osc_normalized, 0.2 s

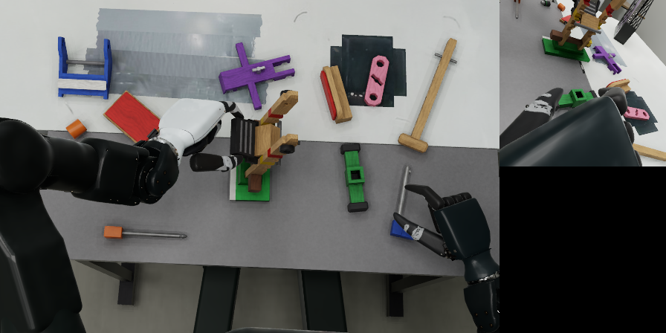R 356 -223 125, 48 80 -35, 83 -30 47, 42, tips -10 63 197, -4 120 196, -15 81 136, -37 91 130, -58 103 126. L 454 53 143, 0 -78 -63, 100 0 0, 60, tips 14 41 183, 25 151 188, 33 95 136, 54 101 128, 77 112 122. Camera 129 26 1140, 26 1 -96, 3 -100 0

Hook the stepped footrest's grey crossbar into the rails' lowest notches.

[0.000, 0.000, 0.000, 0.000, 0.000, 0.000, -0.02, 0.000, 0.000, 0.000, 0.000, 0.000, 0.000, 0.000, 0.000, 0.000, 0.000, 0.000, 0.000, 0.000, 0.000, 0.000, -0.003, 0.014, -0.033, 0.001, 0.004, 0.003, 0.70, 0.000, 0.000, 0.000, 0.000, 0.000, 0.000, 0.000, 0.000, 0.000, 0.000, 0.000, 0.000, 0.000, 0.000, 0.000]
